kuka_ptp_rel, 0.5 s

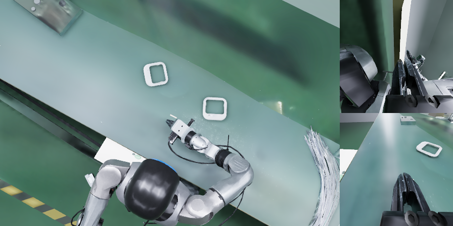R joints -76 -37 113 -3 65 -21 -3, 230 76 41, 15 89 -43, 99 -15 3, 0. L joints 69 6 1 9 -83 12 -77, -16 164 5, 99 0 -14, 14 1 99, 1. Camera 93 -3 1277, 14 7 -99, 47 -88 0

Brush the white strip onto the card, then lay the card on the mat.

R: PTP_REL {A1 1.94, A2 -0.18, A3 -1.21, A4 4.55, A5 2.24, A6 -1.13, A7 0.69}
L: GRIP(0.0)
